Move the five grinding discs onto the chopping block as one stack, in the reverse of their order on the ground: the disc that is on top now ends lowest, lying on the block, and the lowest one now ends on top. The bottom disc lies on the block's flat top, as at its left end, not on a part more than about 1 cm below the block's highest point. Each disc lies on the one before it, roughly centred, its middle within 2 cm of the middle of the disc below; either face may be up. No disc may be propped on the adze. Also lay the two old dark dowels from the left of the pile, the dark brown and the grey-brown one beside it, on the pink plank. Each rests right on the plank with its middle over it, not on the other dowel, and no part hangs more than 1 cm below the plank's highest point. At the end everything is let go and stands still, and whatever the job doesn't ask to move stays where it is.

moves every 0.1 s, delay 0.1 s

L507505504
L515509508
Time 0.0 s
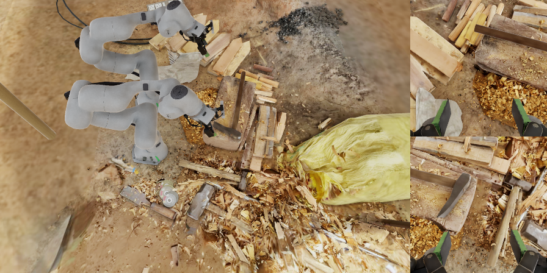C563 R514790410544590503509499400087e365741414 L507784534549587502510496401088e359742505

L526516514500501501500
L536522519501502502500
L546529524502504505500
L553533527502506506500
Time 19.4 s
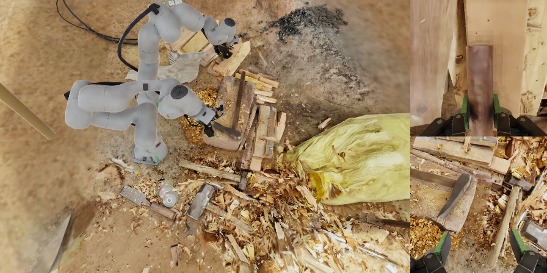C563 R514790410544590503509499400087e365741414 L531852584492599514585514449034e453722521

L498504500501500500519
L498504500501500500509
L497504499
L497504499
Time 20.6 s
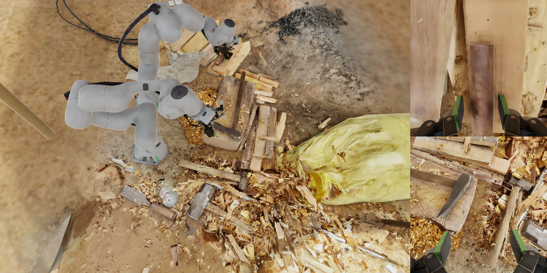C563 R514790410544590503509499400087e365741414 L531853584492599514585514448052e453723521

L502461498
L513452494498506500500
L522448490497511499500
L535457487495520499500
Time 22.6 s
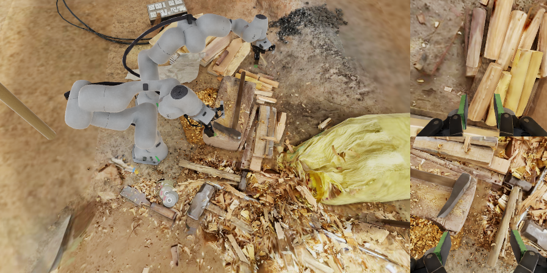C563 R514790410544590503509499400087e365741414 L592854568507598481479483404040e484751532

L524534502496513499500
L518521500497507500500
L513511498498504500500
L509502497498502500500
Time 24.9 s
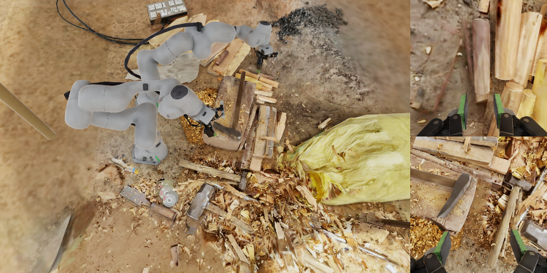C563 R514790410544590503509499400087e365741414 L600868570506597477465480408040e492768538

L501498499
hold
hold
hold
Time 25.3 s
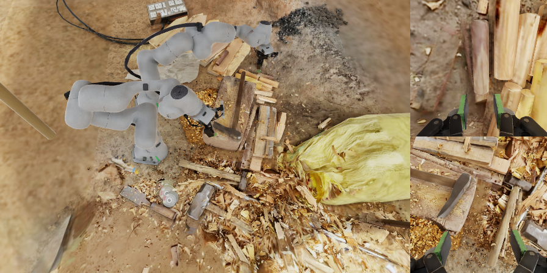C563 R514790410544590503509499400087e365741414 L600867570505597476465479409040e492768538

L500505498
L499511497
L499517497
L500519497
L501516498
L503514499
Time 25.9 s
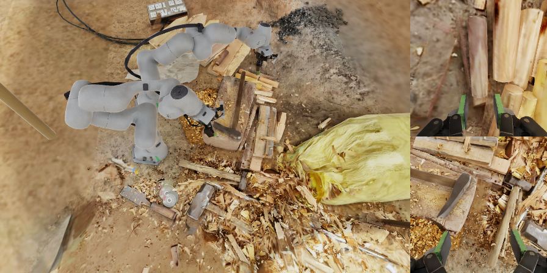C563 R514790410544590503509499400087e365741414 L599871568504597475465478409040e492770538

L503511499
L504510499
L503508499
L503508499
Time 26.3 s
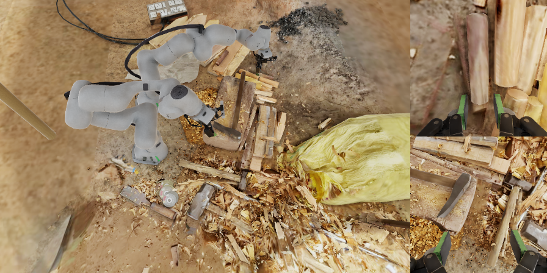C563 R514790410544590503509499400087e365741414 L599875567504597475465478409040e493771538

L503508499
L503507500
L503506500
L503506500
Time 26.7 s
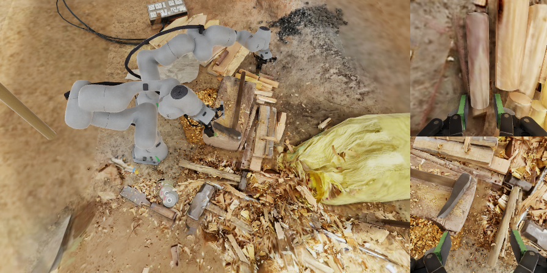C563 R514790410544590503509499400087e365741414 L599877567504597475465478409040e493772538

L503505500
L503505500
L503505500
L503505500
L502505500
L501505500
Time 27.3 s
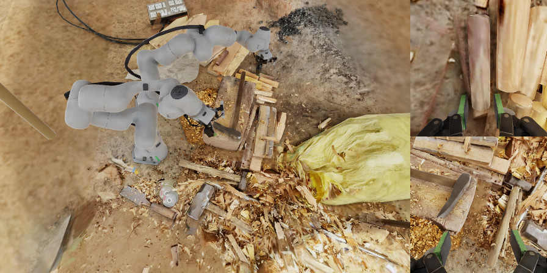C563 R514790410544590503509499400087e365741414 L600877567505597475465478409040e493772538

L500505499
L499505499
L499505499
L499505499
L499505499
L499505499
L499505499
L498505499500500500473
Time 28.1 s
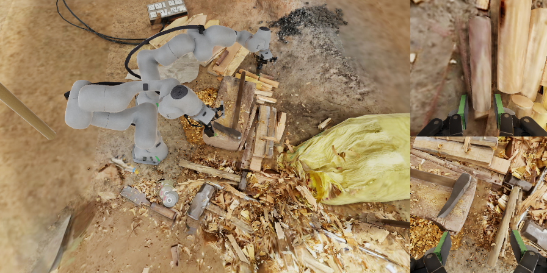C563 R514790410544590503509499400087e365741414 L600877567505597475465479409040e493773538

L498505499500500500473
L498505499500500500475
L496502500501500501487
L496502500501500501487
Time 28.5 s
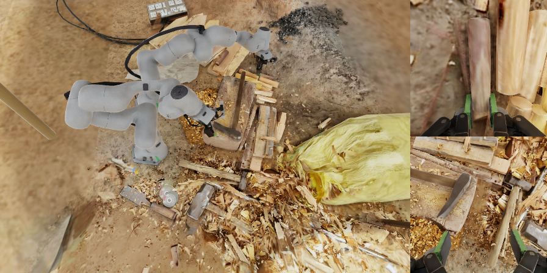C563 R514790410544590503509499400087e365741414 L601877567506597475465478409026e493772538

L496502500501500501487
L496502500
L496502500
L496502500
L496502500
L496499500
L496497500
L495490500
L495483499
L494474499
L494466499
L493460499
L491458500
L488461500
L486465499500500503490
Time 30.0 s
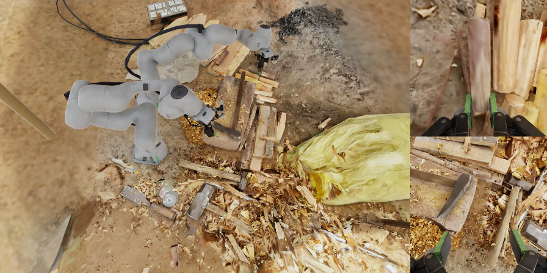C563 R514790410544590503509499400087e365741414 L602871567508597475464480409026e493770537

L485471499500500504490
L485475500500500504490
L485478500500500504490
L486480500501500504490
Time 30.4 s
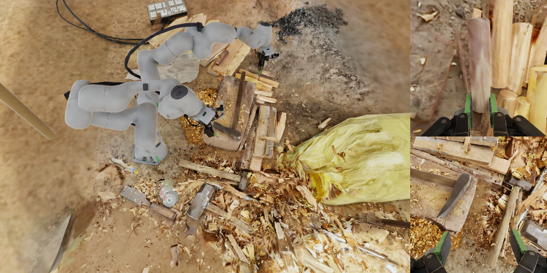C563 R514790410544590503509499400087e365741414 L602867566508596475464480409026e492768537

L486481501501500504490
L486481501501500504490
L487481501501500504490
L487481501501500504490
L487481501501500504490
L487481501501500504490
L487481501501500504490
L488482501501499503490
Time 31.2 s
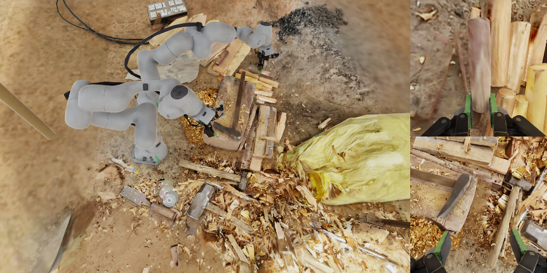C563 R514790410544590503509499400087e365741414 L601866566507597475463479409026e491767537

L491487501
L494494500
L496500499
L498503499
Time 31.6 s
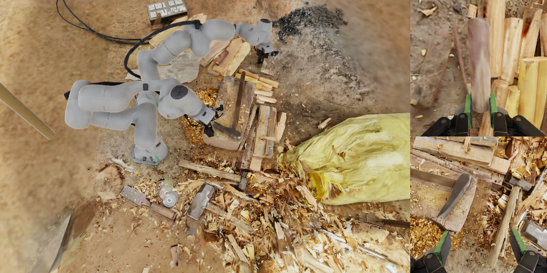C563 R514790410544590503509499400087e365741414 L599862567506597475464479409026e490763537

L499504500
L500503500
L501502501
L501501501
